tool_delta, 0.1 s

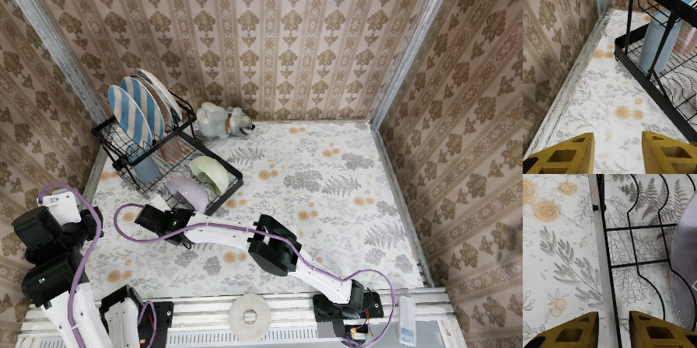R -286 861 401, -34 75 56, 73 -16 66, 18. L -433 654 316, -28 55 79, 94 0 34, 30. Camera 924, 1 83 56, 100 -1 0

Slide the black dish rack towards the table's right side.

R503501497500500500482 L500500500500500500499
